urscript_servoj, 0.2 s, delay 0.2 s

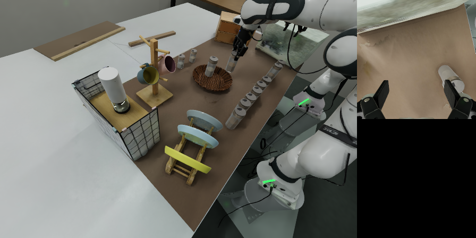R joints -12 -29 6 -133 2 104 107, 395 -408 243, 0 0 -100, -92 39 0, 87. L joints -17 17 -20 -94 5 110 -82, 549 49 169, 1 -1 -100, 72 -69 1, 57. Camera 298 928 619, 32 -49 -81, -74 -66 11
servoj([-0.2108, -0.5128, 0.1094, -2.3283, 0.0408, 1.8091, 1.8615]) # right
rq_move(0) # right
servoj([-0.2956, 0.2925, -0.3422, -1.6396, 0.0936, 1.9230, -1.4303]) # left
rq_move(90) # left

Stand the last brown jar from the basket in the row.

rq_move(1) # right
servoj([-0.4691, 0.1448, -0.4052, -1.8559, 0.0541, 1.9982, -2.0795]) # left
rq_move(206) # left
